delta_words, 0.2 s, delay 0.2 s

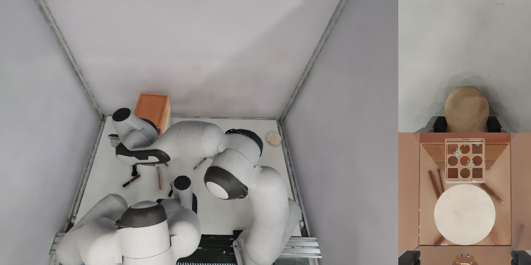R -271 937 529, -1 100 3, 99 1 -10, 78. L -46 1158 349, 1 100 0, -51 0 86, 29. Camera 1181, 2 83 56, 100 -2 0

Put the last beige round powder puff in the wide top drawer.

R right 102 up 15 away 27 tipnear 2 cw 8 open 1 L left 2 up 1 tipaway 0 close 2
